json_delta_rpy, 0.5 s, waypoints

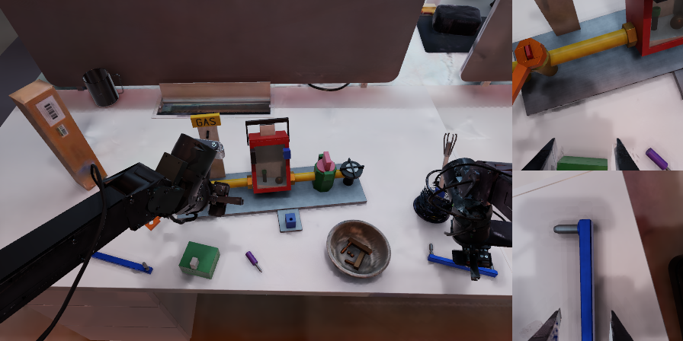R 314 -396 53, -9 -37 -92, -97 25 -1, 29. L 368 138 170, 57 -7 -82, -13 -99 0, 29. Camera 0 1 707, 63 7 -77, 6 -100 -4

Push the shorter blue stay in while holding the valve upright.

{"right": {"position": {"x": -0.4, "y": -6.5, "z": -10.2}, "rotation": {"roll": 0.2, "pitch": 0.4, "yaw": 0.5}, "grip": 0.34}, "left": {"position": {"x": 16.2, "y": -10.3, "z": 0.7}, "rotation": {"roll": 0.0, "pitch": 0.8, "yaw": 2.7}, "grip": 0.34}}
